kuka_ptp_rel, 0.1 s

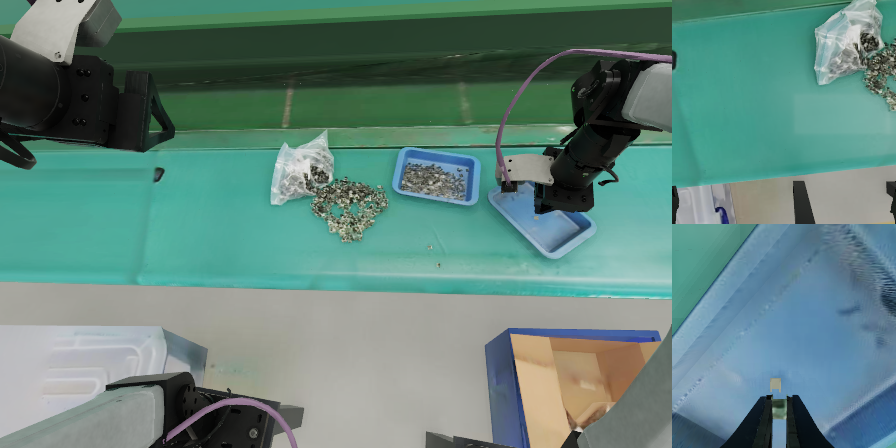R joints -5 124 92 -57 0 -87, 406 -263 38, 0 0 -100, 99 -13 0, 6. L joints 14 73 91 -79 5 12, 271 281 317, 48 3 -88, 1 -100 -2, 90. Camera 57 0 559, 46 14 -88, 16 -98 -8

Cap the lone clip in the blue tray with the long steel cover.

R: PTP_REL {A1 0.02, A2 -0.02, A3 -0.07, A4 0.02, A5 0.00, A6 0.03}
R: GRIP(2.5)
